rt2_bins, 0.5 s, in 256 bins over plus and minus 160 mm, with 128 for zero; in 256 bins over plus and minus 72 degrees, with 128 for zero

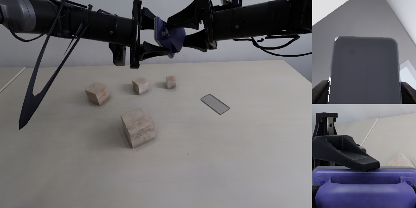R 375 -74 300, 36 90 -25, 52 -42 -75, 72. L 375 -39 283, 15 -96 -26, 81 -3 58, 58. Camera -6 -22 439, 71 1 -70, 0 -100 -2

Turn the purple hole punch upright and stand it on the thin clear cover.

0 128 128 128 128 128 128 108 130 130 130 128 128 129 51
